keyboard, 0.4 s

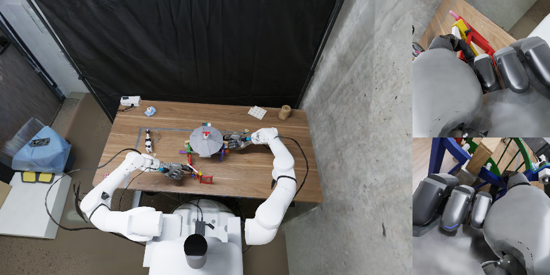R 113 1246 735, -99 0 -14, 0 -100 0, 10, tips -67 -153 227, -66 -170 227, -31 -138 134, -12 -143 127, 7 -146 125. L -77 1215 504, 96 -1 -27, 2 100 0, 12, tips -48 159 217, -49 180 218, -18 147 127, 0 153 117, 17 159 112. Camera 1378, 1 86 51, 100 -1 0

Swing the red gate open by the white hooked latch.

R> x10 L> a37 s2 e13 x4
